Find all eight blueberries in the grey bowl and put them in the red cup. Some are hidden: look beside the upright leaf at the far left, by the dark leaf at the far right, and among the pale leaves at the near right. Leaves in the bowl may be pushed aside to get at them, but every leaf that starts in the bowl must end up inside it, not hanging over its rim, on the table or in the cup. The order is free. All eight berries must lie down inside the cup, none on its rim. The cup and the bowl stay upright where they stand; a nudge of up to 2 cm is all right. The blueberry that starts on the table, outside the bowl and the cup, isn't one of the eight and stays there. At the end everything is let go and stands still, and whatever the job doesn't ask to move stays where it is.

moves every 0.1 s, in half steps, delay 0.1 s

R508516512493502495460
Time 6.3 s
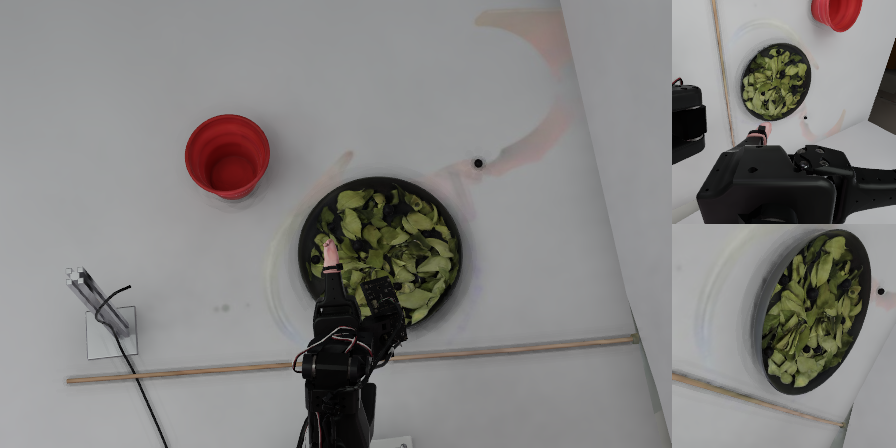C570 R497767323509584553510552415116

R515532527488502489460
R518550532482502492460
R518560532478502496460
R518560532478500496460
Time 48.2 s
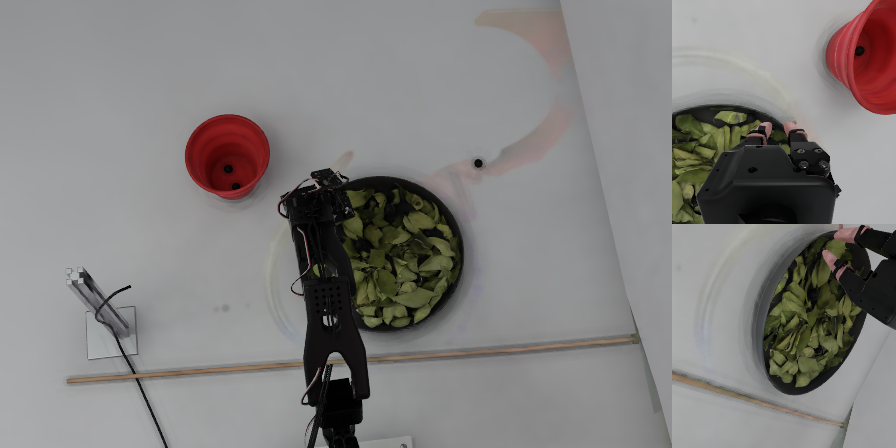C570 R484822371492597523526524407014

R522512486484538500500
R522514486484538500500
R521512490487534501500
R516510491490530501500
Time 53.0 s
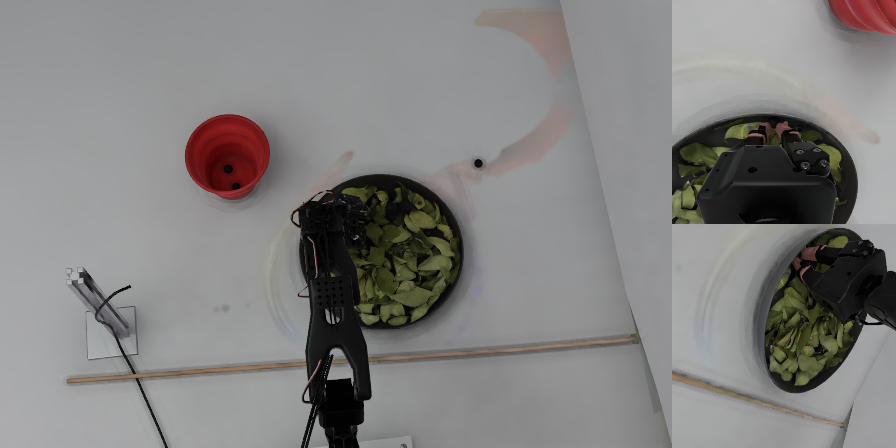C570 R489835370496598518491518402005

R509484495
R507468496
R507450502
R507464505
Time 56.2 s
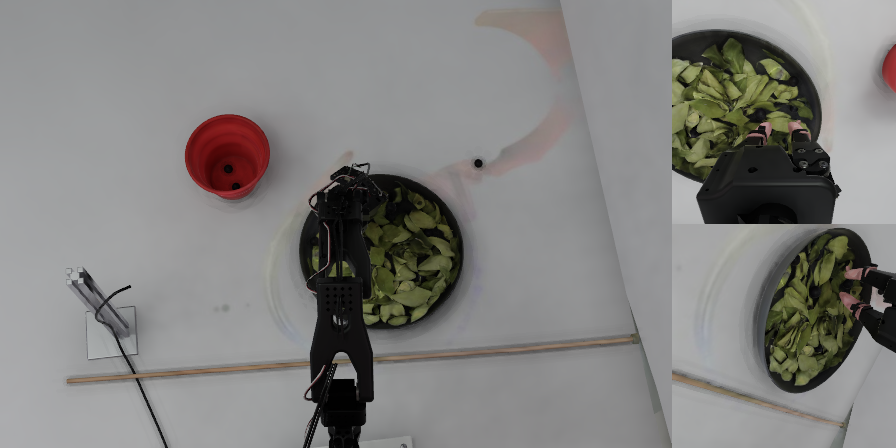C570 R497822368503599515569509428017

R523514496496472490500
R523514496498472491500
R520510499501470492500
R517512498498470491500
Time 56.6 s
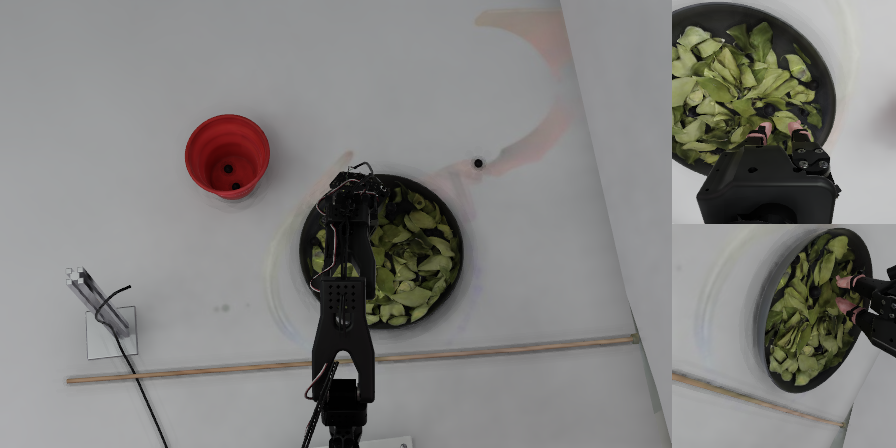C570 R500825367505599514585503448017

R516510500496474493500
R514510495496478493500
R513510497499490496500
R512514495
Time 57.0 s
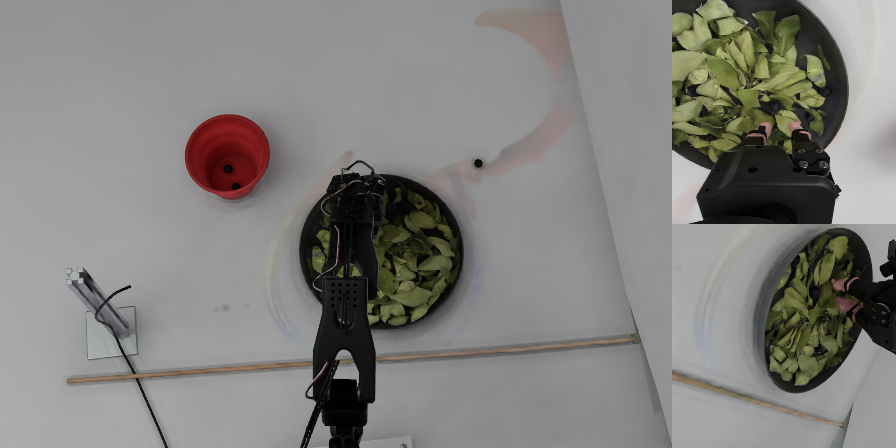C570 R502827368506599514594500466017

R511516498
R513516499
R513514502502504499500
R510508499
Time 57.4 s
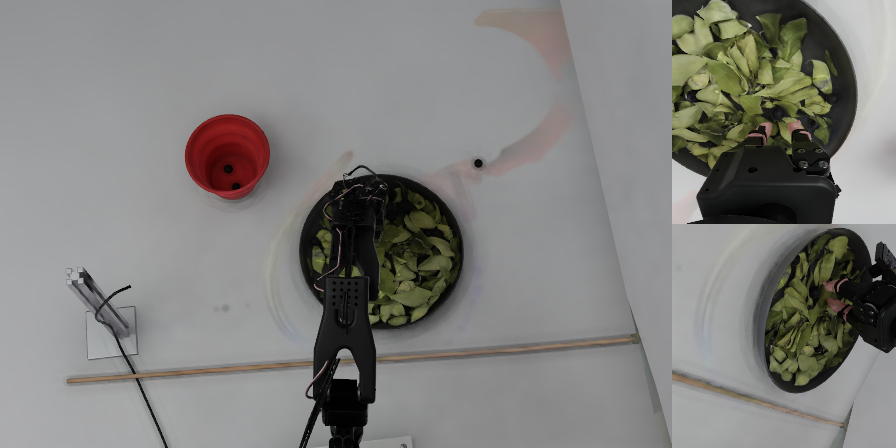C570 R503830367506599513594499466017

R508502501
R508500501
R507500502
R507498499
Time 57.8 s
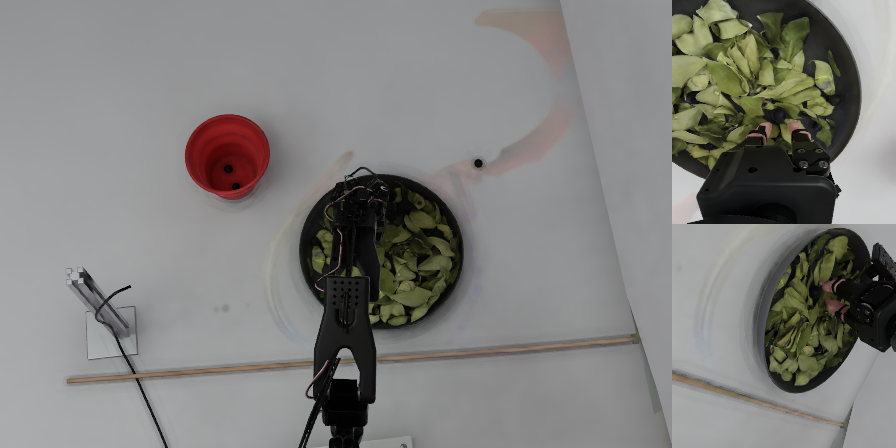C570 R503831367506599513594498466017

R507498499
R507496502
R508498501
R507498502
R507498502
R508498501
R506498500
R507498502
R507500499
R507498499
R510510499
R516522500499504498500
R514526498
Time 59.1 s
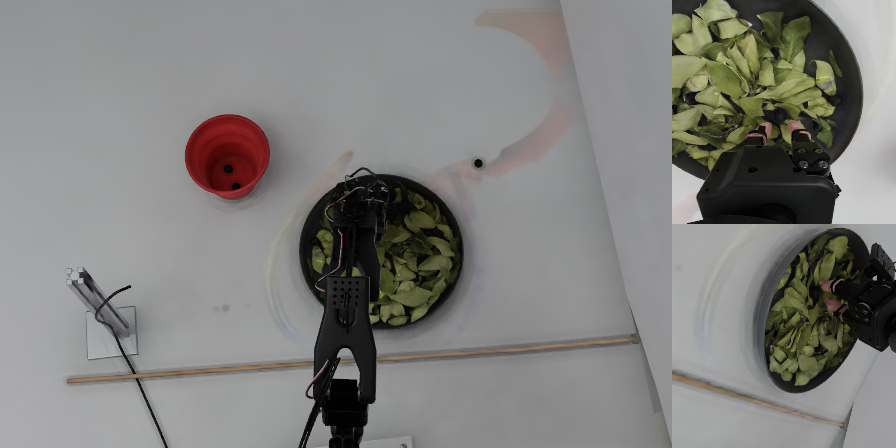C570 R503832367507599513594498465018

R511520498
R509516495
R507514496
R509510495499504498495
